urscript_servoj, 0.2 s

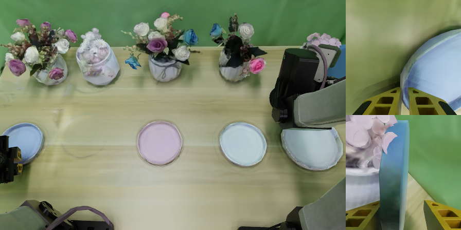R joints -1 102 33 38 52 -2, 368 -365 78, 52 -79 -33, -65 -62 44, 40. L joints 52 75 31 -36 11 -49, 153 380 17, 25 3 -97, 95 17 25, 5. Camera -5 -4 575, 47 3 -88, 3 -100 -1
servoj([-0.0196, 1.7873, 0.5716, 0.6605, 0.8989, -0.0418]) # right
rq_move(148) # right
servoj([0.9090, 1.3031, 0.5384, -0.6253, 0.1843, -0.8531]) # left
rq_move(240) # left

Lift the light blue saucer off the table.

servoj([-0.0196, 1.7873, 0.5716, 0.6605, 0.8989, -0.0449]) # right
rq_move(147) # right
rq_move(255) # left
